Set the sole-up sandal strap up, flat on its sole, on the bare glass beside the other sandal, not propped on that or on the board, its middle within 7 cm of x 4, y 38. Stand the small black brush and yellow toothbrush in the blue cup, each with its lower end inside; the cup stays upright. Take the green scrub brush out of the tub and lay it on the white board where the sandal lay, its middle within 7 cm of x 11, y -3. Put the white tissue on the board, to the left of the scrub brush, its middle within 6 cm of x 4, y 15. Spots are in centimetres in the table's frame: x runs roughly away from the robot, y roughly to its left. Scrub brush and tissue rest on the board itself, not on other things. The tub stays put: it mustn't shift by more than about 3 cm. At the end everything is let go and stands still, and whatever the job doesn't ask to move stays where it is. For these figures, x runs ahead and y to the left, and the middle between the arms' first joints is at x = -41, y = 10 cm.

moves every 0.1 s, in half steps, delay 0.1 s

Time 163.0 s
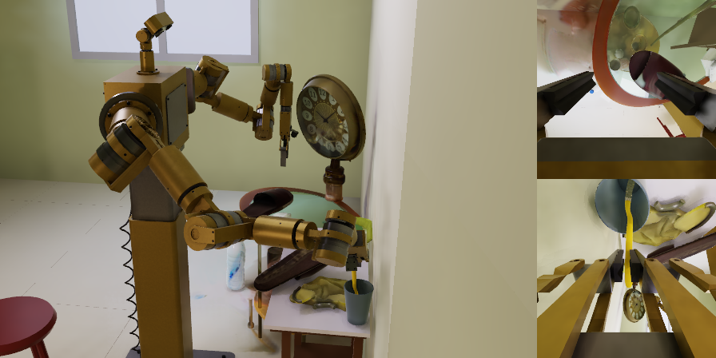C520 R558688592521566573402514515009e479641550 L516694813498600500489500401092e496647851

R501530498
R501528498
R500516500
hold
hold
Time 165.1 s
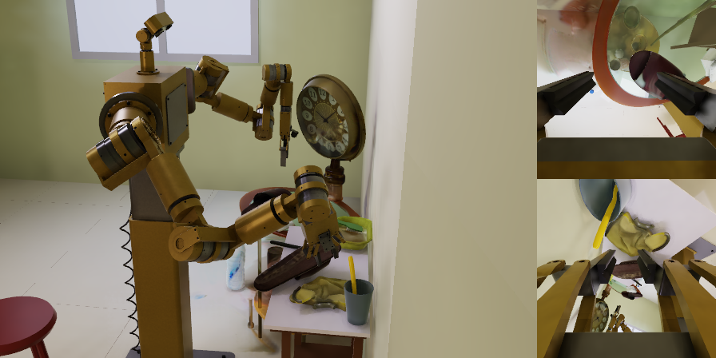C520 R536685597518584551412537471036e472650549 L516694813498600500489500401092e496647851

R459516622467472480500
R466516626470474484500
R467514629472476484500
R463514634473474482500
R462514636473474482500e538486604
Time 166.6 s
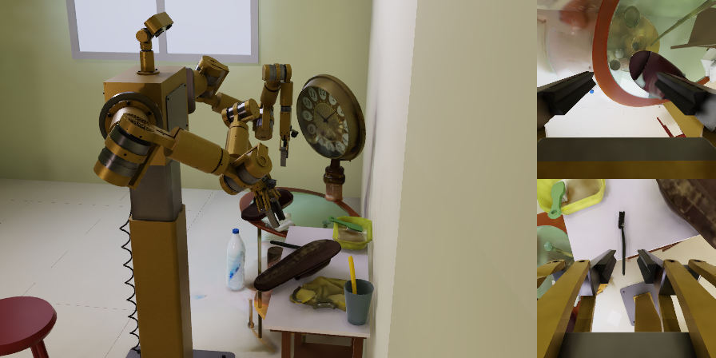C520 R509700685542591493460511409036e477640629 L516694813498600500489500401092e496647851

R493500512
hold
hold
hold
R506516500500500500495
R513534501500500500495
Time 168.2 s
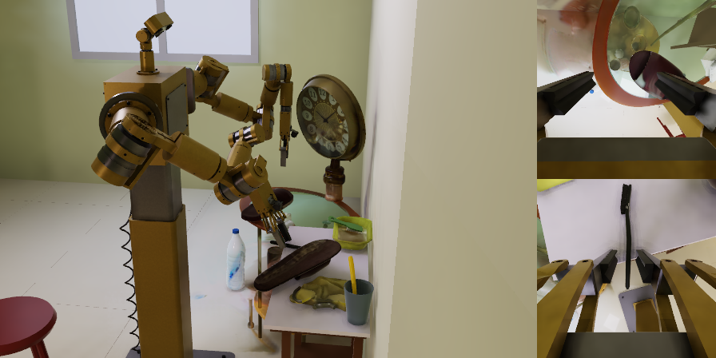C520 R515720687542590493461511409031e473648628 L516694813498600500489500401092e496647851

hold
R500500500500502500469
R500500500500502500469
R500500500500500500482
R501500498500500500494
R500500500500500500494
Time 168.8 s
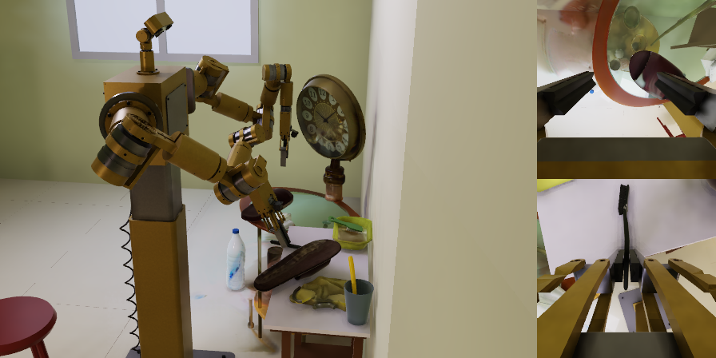C520 R516720686542590492460511409008e474647628 L516694813498600500489500401092e496647851

R500500500500500500494
R490482503
R480466507
R477432504507504503494
R479404494513508505494
R488380482517512505494
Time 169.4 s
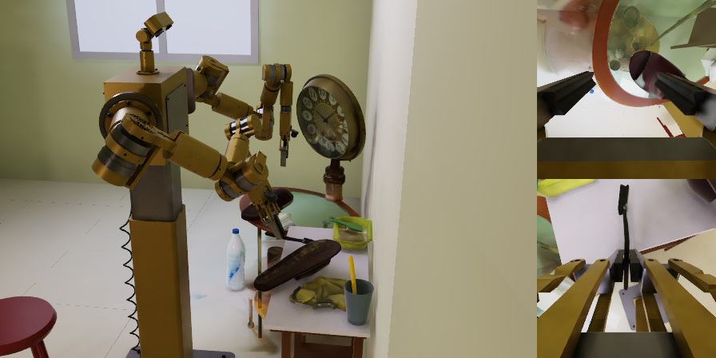C520 R511710686540591494458512410008e475645628 L516694813498600500489500401092e496647851

R488368471521516506494
R505382444534524512494
R522402418545532516494
R539432388548538520494e545514356
R547450374548540520494e532524332
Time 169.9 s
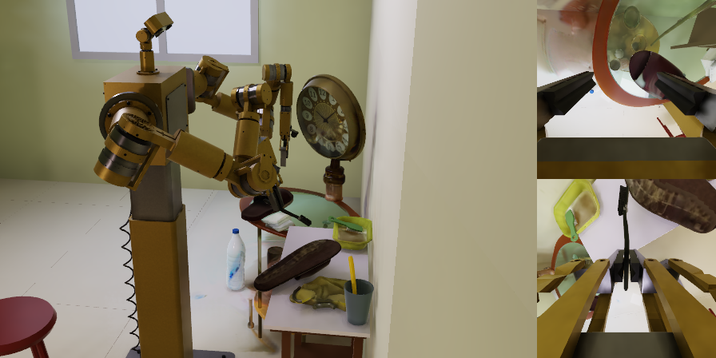C520 R510678670527594520435533432008e484641610 L516694813498600500489500401092e496647851

R555458358546540519494
R550462356547540521494
R550466345547542521494
R549468343547540521494e441528314
R550474335547542523494e423522322
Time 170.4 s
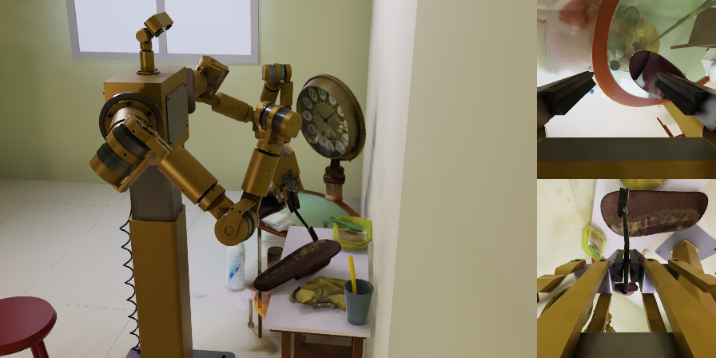C520 R521667639521583552413540471008e483649573 L516694813498600500489500401092e496647851

R546482322544540524494
R555488326546540525494
R569492329550540527494
R586504367541532521494
R603512401532526517494
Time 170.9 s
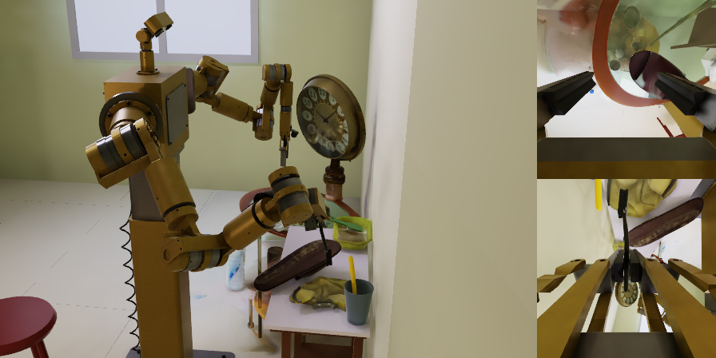C520 R540662593529557577404519522008e468651543 L516694813498600500489500401092e496647851

R580508440521518511494
R553500465515512506494
R526500485507504503494
R508496497
R503496499
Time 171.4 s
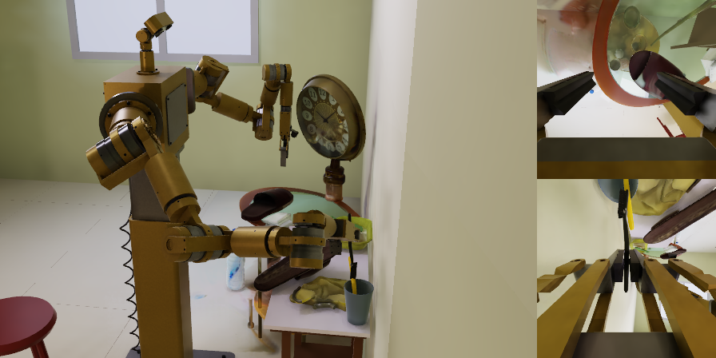C520 R553664584533549581406510533008e470646541 L516694813498600500489500401092e496647851

hold
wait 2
R500516500
R500534500
R500552500
R502562501
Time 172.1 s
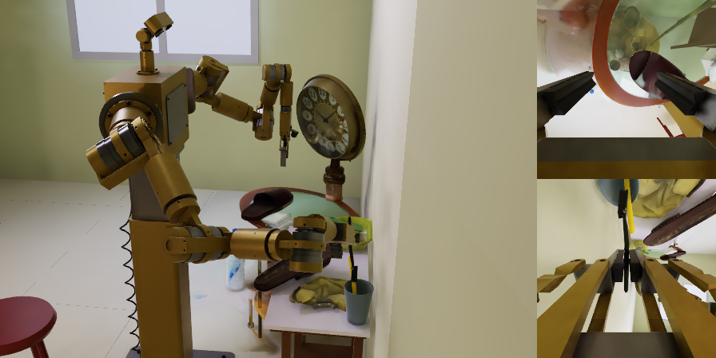C520 R553669584534549580406511532008e469647541 L516694813498600500489500401092e496647851

R501570503
R500574504
R500566504
R500556504
R501544503
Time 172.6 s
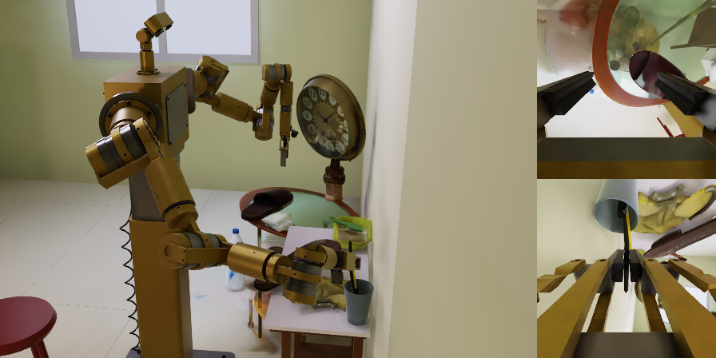C520 R555686584534549580406511533008e467652543 L516694813498600500489500401092e496647851

R499536502
R499530502
R499530502
R501516503
R499504502
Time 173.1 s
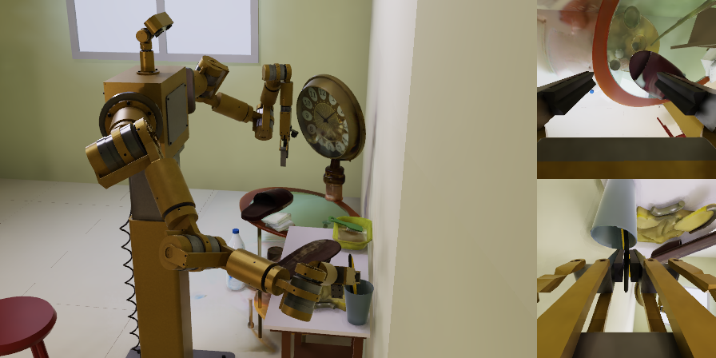C520 R555694585533549581406510533008e467654544 L516694813498600500489500401092e496647851

hold
hold
R500500500500500500534
R500500500500500500534
R501500498500500500527
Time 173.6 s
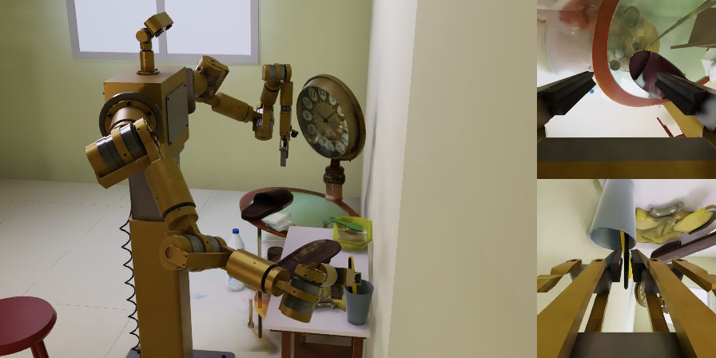C520 R555694585533549581406510533033e467654544 L516694813498600500489500401092e496647851

R499500497500500500508
R492482482
R486470466
R474450446
R462432435
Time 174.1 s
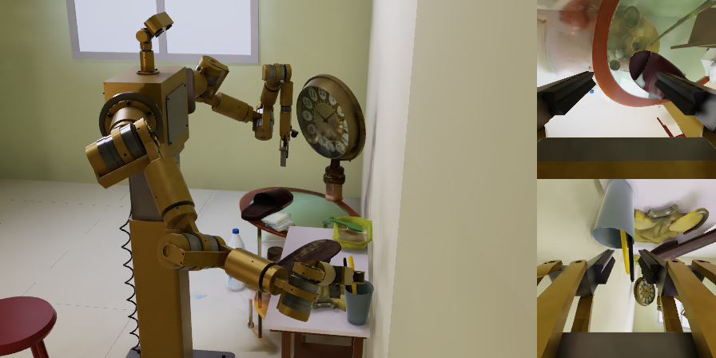C520 R552690580533549581406510532040e466652541 L516694813498600500489500401092e496647851

R469444444
R478462459
R489482478
R497496490
hold
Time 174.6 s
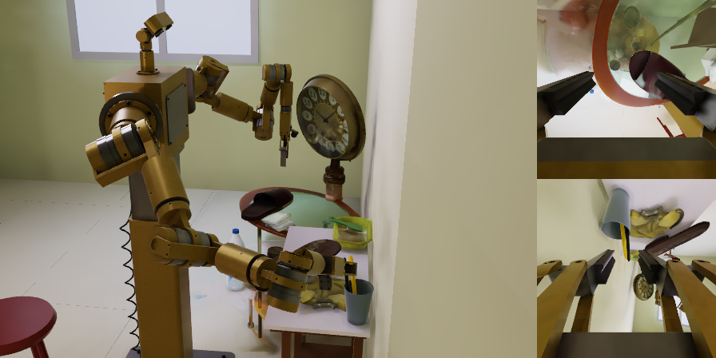C520 R546679570533549580406511532040e463647534 L516694813498600500489500401092e496647851

hold
L498504478500506500500
L498506456500514500500
L496510419498526499500e530484464
L493512389498534499500e538478449
L493512383501538498500
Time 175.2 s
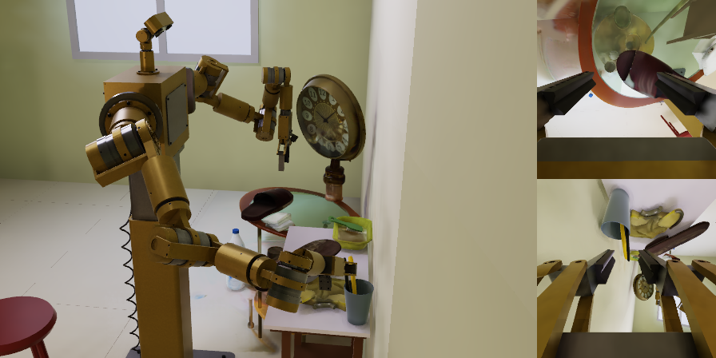C520 R546679570533549580406511532040e463647534 L515696798498600501473500404092e501646842

L492514371499542497500
L489516366498542499500
L488516365500542500500e530482400
L488514365501542498500e523476399
L492512370499540497500
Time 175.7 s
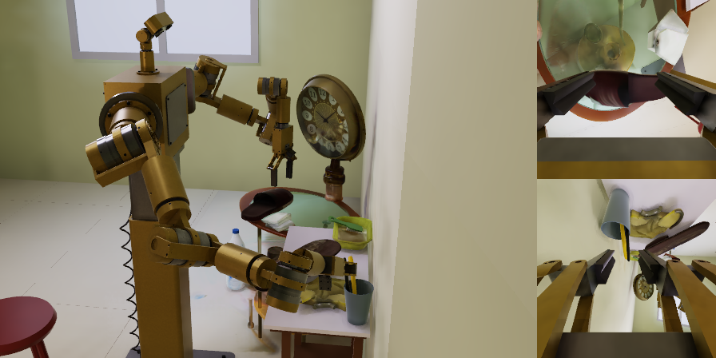C520 R546679570533549580406511532040e463647534 L513700767499600501441500419092e508644820

L489514373498538499500
L490512381500536500500
L492508413500526500500
L494504441499516497500
L496502472501508498500
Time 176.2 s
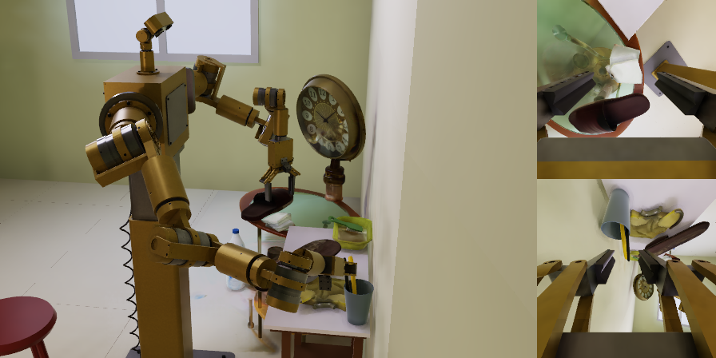C520 R546679570533549580406511532040e463647534 L511703738500600500420500440092e510640798

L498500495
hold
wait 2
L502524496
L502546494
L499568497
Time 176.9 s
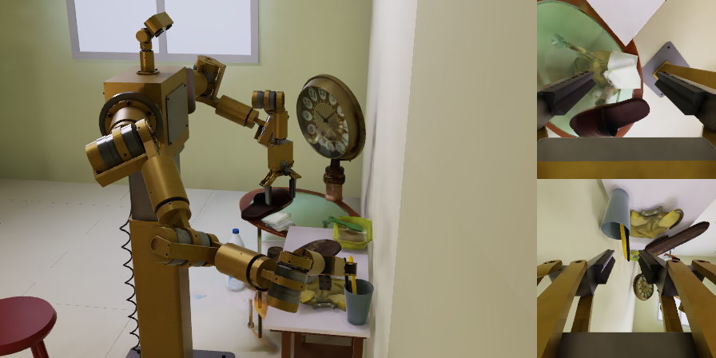C520 R546679570533549580406511532040e463647534 L511706735501600500418501442092e509640795

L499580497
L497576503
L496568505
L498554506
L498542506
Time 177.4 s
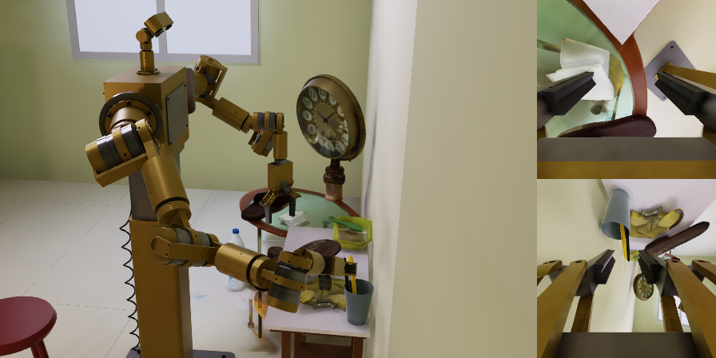C520 R546679570533549580406511532040e463647534 L511724734501600500418501442092e505648797

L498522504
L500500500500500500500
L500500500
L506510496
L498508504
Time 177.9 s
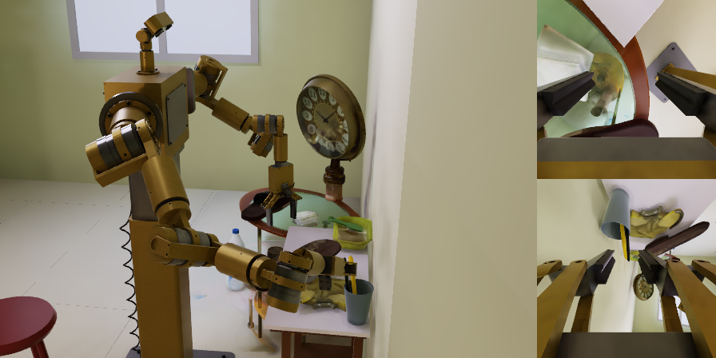C520 R546679570533549580406511532040e463647534 L512726733502600499418501442093e504649798

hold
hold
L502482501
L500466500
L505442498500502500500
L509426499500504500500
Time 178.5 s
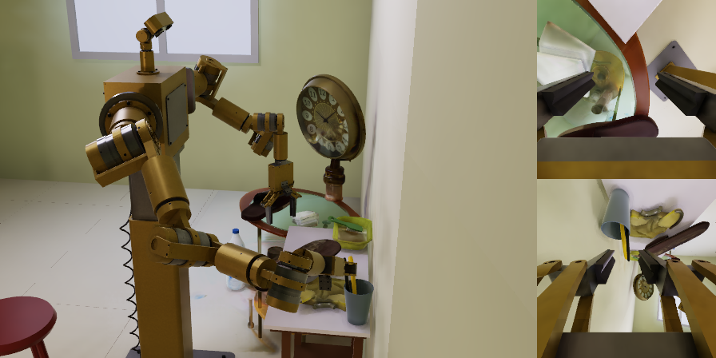C520 R546679570533549580406511532040e463647534 L512720735501600501418501442093e506646798

L541428510498520499500
L567440521498534499500
L582454531500534500500
L585464535500536500500
L565474526500526500500
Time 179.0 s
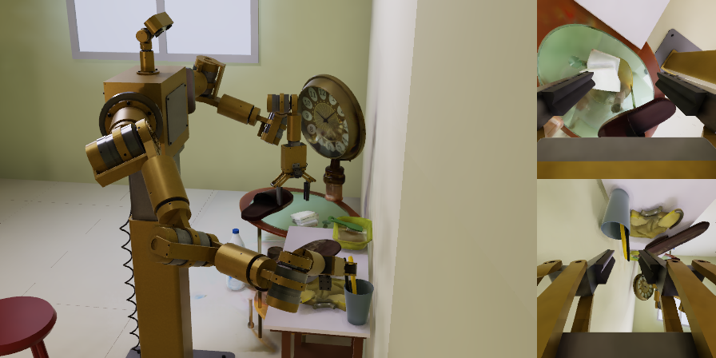C520 R546679570533549580406511532040e463647534 L527706740500600500404500471093e511636800

L543482517500516500500
L520492508500508500500
L507498503
hold
hold
